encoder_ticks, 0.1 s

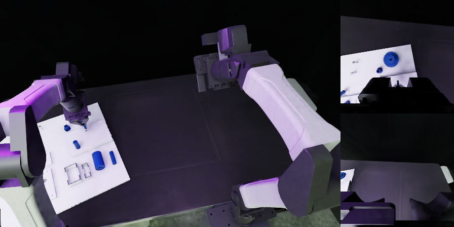R joints 0 72 70 -40 0 0, 336 -249 222, 74 1 -67, 0 -100 -1, 73. L joints -9 112 85 -40 -5 -12, 417 189 64, 40 3 -91, 6 -100 -1, 9. Camera -131 8 719, 61 -16 -78, -25 -97 0
2052,2866,2846,1588,2044,2052,73,1944,3322,3021,1590,1986,1917,9

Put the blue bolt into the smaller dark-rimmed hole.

2052,2866,2846,1588,2044,2052,73,1962,3244,3032,1515,1987,1925,0
